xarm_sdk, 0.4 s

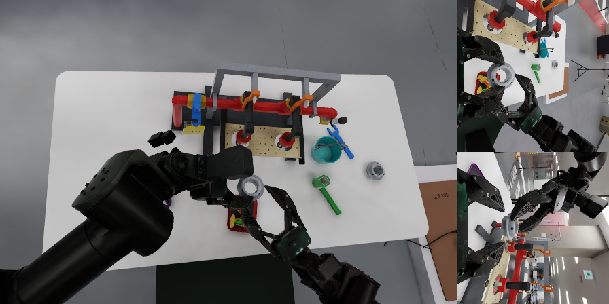R 367 17 197, 84 54 2, 54 -84 0, 65. L 382 34 220, -6 -73 -68, -100 3 6, 47. Camera 306 191 850, 24 -17 -95, -7 -98 16
right.set_servo_cartesian([366.9, 17.4, 197.4, -9.5, -88.9, -137.9])
right.set_gripper_position(586)
left.set_servo_cartesian([382.3, 33.8, 219.8, 175.0, -47.1, -87.9])
left.set_gripper_position(425)

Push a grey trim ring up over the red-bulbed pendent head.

right.set_servo_cartesian([376.5, 23.3, 198.4, -3.5, -88.9, -143.8])
right.set_gripper_position(594)
left.set_servo_cartesian([382.2, 33.7, 219.9, 175.0, -47.1, -87.9])
left.set_gripper_position(235)
